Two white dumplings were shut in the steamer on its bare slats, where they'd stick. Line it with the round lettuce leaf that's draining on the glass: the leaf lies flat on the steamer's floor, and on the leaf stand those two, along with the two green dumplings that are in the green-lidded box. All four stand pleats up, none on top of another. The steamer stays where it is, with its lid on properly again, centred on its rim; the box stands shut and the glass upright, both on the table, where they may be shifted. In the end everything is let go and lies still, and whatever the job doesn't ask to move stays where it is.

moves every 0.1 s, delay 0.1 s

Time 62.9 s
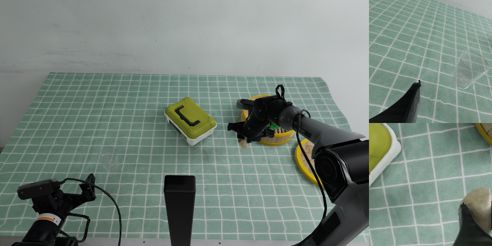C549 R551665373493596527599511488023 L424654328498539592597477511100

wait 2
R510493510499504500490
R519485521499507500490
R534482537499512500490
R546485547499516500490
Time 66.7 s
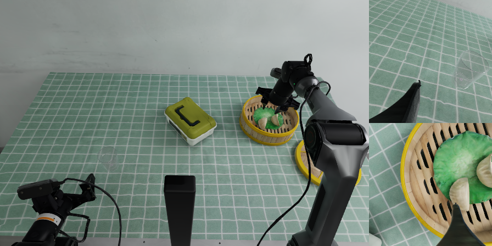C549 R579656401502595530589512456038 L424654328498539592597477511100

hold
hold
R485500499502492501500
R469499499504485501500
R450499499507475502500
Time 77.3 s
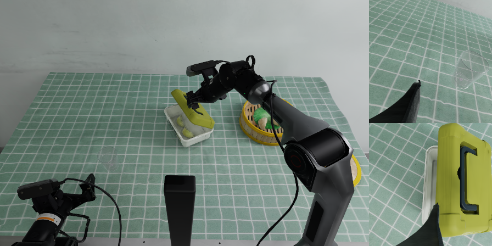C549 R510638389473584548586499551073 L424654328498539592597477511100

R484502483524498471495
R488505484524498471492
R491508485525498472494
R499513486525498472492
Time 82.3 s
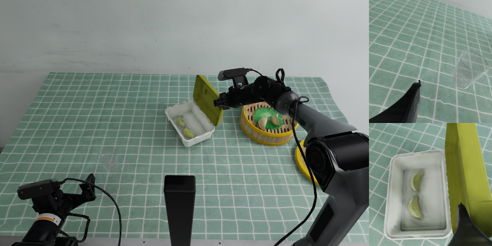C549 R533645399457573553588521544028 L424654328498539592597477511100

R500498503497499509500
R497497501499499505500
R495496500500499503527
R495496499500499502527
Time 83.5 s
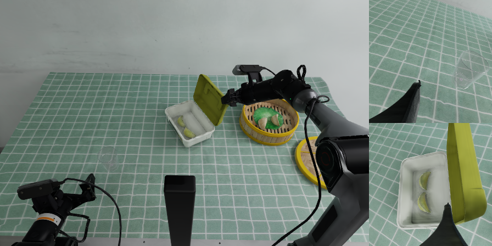C549 R538638394450570551585529543054 L424654328498539592597477511100

R503499495
R502500496
R502500496
R502500497
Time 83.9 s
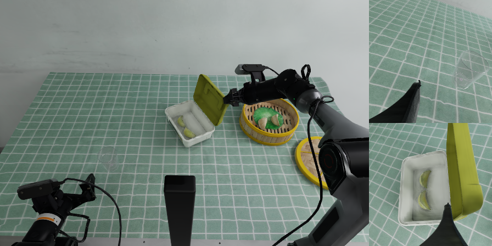C549 R538638394450570550585530544054 L424654328498539592597477511100

R502500498
R502500499
hold
hold
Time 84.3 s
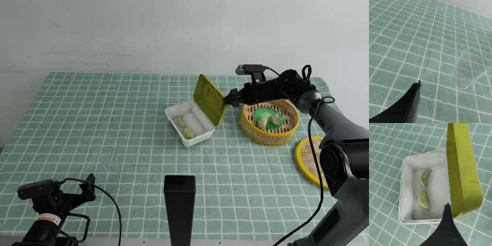C549 R539638393450570551585529544054 L424654328498539592597477511100

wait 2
R500492487498498497500
R500484473495497493500
R478484464492496490500
R456488461490495488500
R435502470490494488495
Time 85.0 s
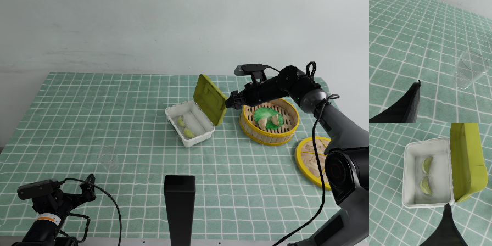C549 R534634384455579543585523546054 L424654328498539592597477511100

R429514479490495488495
R431532496490496488495
R436545506490497488500
R452557519491497488500
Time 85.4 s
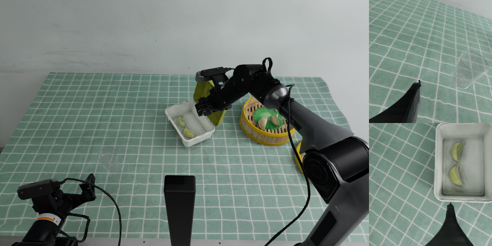C549 R508643380465589529584517551048 L424654328498539592597477511100

R468564528491497489500
R488559531493498491500
R501552530495498493500
R505530520498499496500
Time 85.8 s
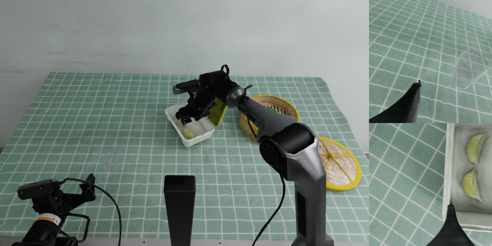C549 R504663389473594520584513553048 L424654328498539592597477511100

R504513512
R500503505
R497500503
R497500503
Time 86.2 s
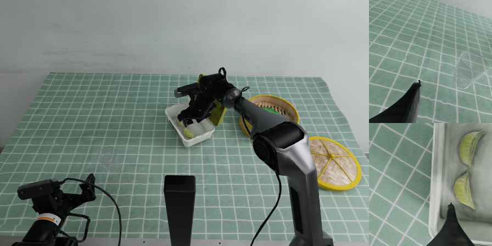C549 R505664390474595519584512553048 L424654328498539592597477511100

R498501503
R498502501
R499503500
hold
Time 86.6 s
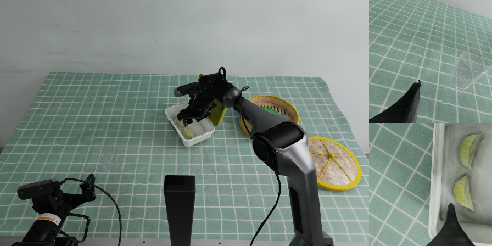C549 R505664391474595520584512553048 L424654328498539592597477511100

hold
hold
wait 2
R497509502499501500500
R496520503498502500500
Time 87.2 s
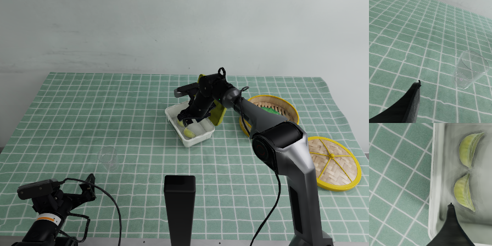C549 R505665391475595520584512553048 L424654328498539592597477511100

R494530504497504500500
R493536504497505500500
R493535504497505500500
R493532503497504500500
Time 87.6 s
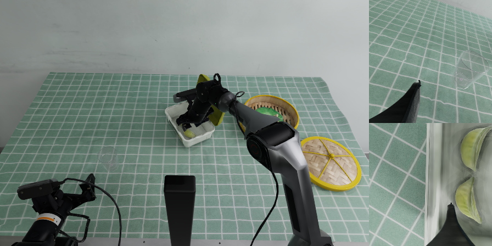C549 R504676393476596517586513549048 L424654328498539592597477511100

R494524502498503500500
R495517502
R496507502
R497502501
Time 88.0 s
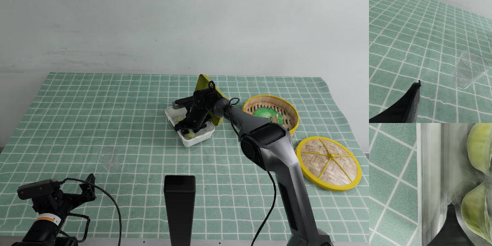C549 R503683393477596516587513548048 L424654328498539592597477511100

R498500500
R498500500
R498500499500501501460
R498500499500501501460
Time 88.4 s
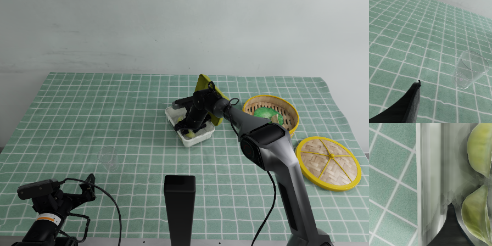C549 R503683394477596516587513547033 L424654328498539592597477511100

R498500499500501501468
R499500498500501501478
R500500498500500500478
R500500499500500500478
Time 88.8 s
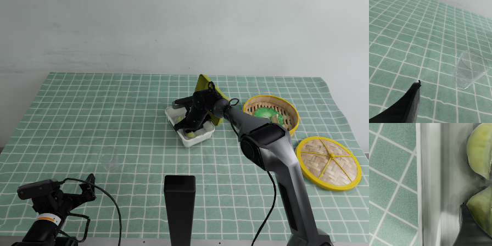C549 R503683394476596517587513547023 L424654328498539592597477511100

R501490498
R503478497
R505462495
R506449496502500501490
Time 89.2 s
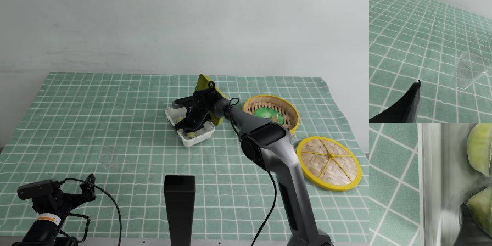C549 R503680392477596516587513547023 L424654328498539592597477511100

R505449498503500502490
R505455499504500502490
R504472500
R503485501
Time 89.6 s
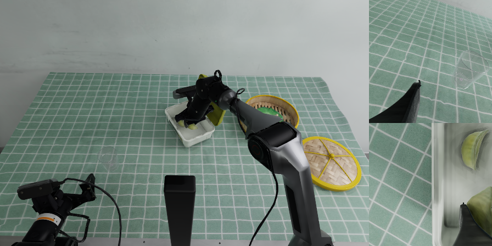C549 R504666391475595519587514547023 L424654328498539592597477511100

R503492502
R503493502
R503493502
R503493502
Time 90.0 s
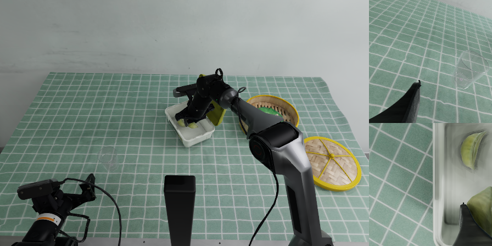C549 R504666391475595519587514547023 L424654328498539592597477511100

R502494502
R501495502
R501497501
hold
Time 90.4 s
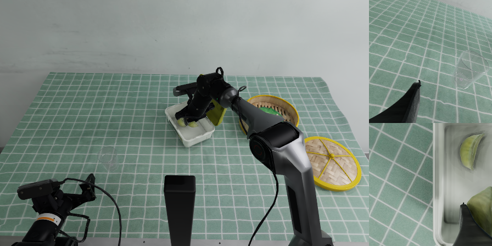C549 R504664392475595519587513548023 L424654328498539592597477511100

hold
hold
hold
R509493481500502501490
R517484461501504501490
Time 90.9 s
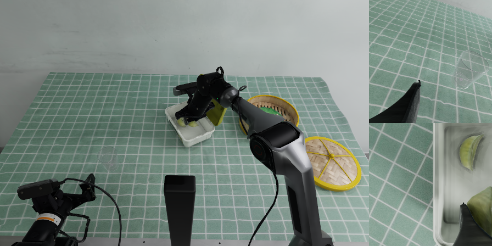C549 R505664390475595519587513547023 L424654328498539592597477511100

R532476450502507502490
R543472449504509502490
R558479471505511502490
R570486492505512502490
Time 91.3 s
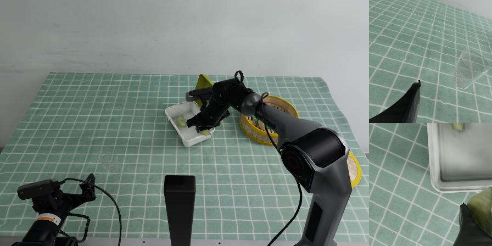C549 R518654373476594523591514540023 L424654328498539592597477511100

R576496522504513501490
R574503537503511501490
R567509548502509501490
R561512555502508501490
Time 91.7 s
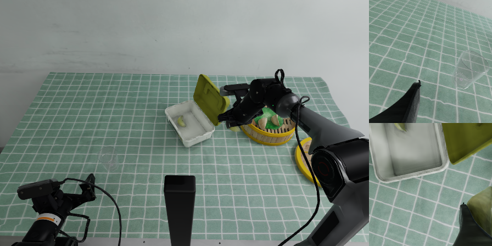C549 R547653384480593532596512526023 L424654328498539592597477511100

R557516560501508501490
R555519561500508501490
R553522561499509501490
R552524560499509501490
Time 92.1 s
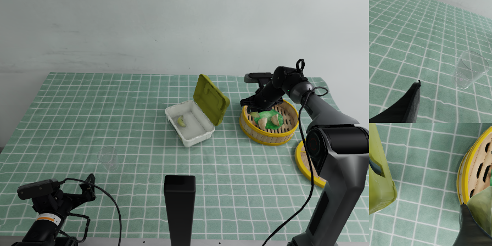C549 R565657402484592535598511516023 L424654328498539592597477511100

R545529551497510502490
R539534542495512502490
R522537525493508502490
R508539512491505501490
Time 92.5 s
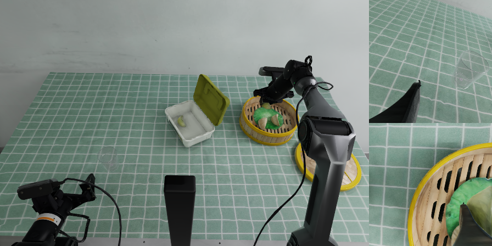C549 R579666418487593534599513504023 L424654328498539592597477511100

R500533504493502501490
R498526502496501501490
R497516501
R498510502
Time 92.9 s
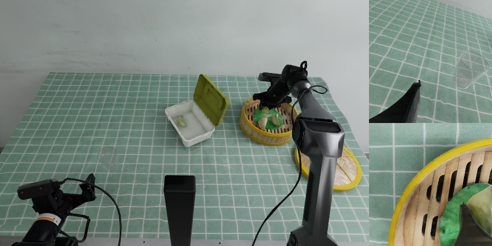C549 R580673418487595529599513502023 L424654328498539592597477511100

R498508502
R497508501
R498508501499500500514
R498508501499500500512
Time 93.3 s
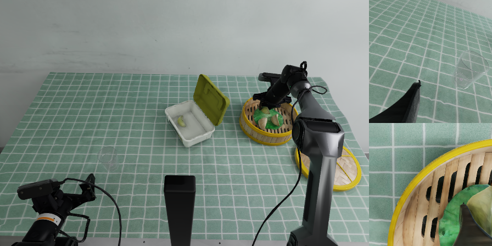C549 R580674418487595529599513502024 L424654328498539592597477511100

R498507501499500500509
R498503501
R500490500502500500500
R501478499504500500500
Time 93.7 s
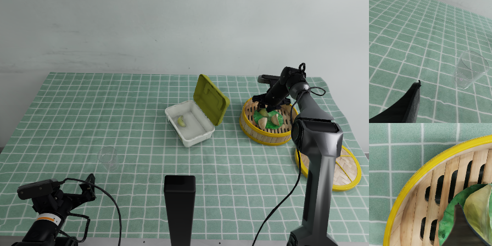C549 R580676418486595528599514502034 L424654328498539592597477511100

R502463496506500500500
R502451494508499500500
R502453494508499500505
R503460494507499500505
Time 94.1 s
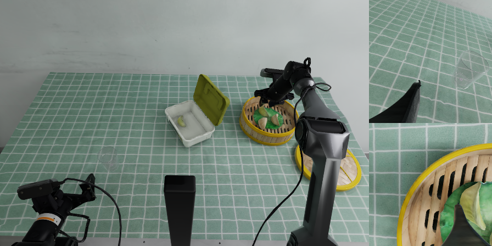C549 R580663418487593535599512503036 L424654328498539592597477511100

R503477495504500500500
R502489496
R502496497
R502497498
